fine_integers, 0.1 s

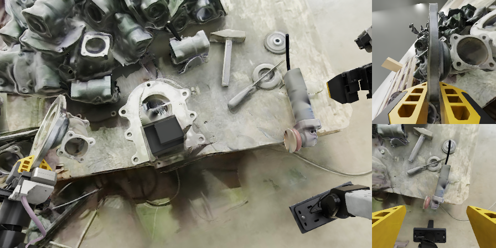R 270 -351 308, 45 2 -89, 0 -100 -2, 94. L 350 358 263, 90 -35 -26, -43 -62 -65, 12. Camera 151 86 807, 29 -11 -95, -35 -94 0
26988,-35097,30798,-30359,13,-7238,9400,35026,35769,26339,-19828,12315,-17569,1191

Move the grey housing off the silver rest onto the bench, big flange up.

26993,-35094,30803,-30357,10,-7243,9400,35258,34570,26618,-15824,14914,-18814,0
